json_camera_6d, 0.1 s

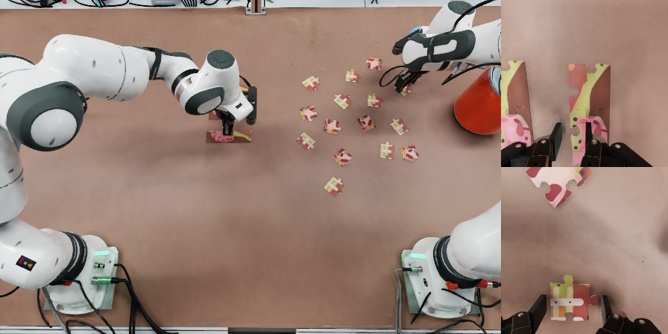R 564 -296 1198, 2 36 93, 83 -53 19, 66. L -72 -130 1141, 1 40 92, -2 92 -40, 30. Camera 1038, -2 -35 -94
{"right": {"position": [0.564, -0.296, 1.198], "rotation": [-0.564, -0.767, 0.306, 0.825, -0.532, 0.188], "gripper": 0.066}, "left": {"position": [-0.072, -0.130, 1.141], "rotation": [1.000, 0.011, -0.020, -0.019, 0.917, -0.399], "gripper": 0.030}}

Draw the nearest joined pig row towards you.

{"right": {"position": [0.563, -0.296, 1.202], "rotation": [-0.563, -0.767, 0.307, 0.826, -0.531, 0.186], "gripper": 0.065}, "left": {"position": [-0.075, -0.122, 1.141], "rotation": [1.000, -0.005, -0.018, -0.002, 0.920, -0.392], "gripper": 0.030}}
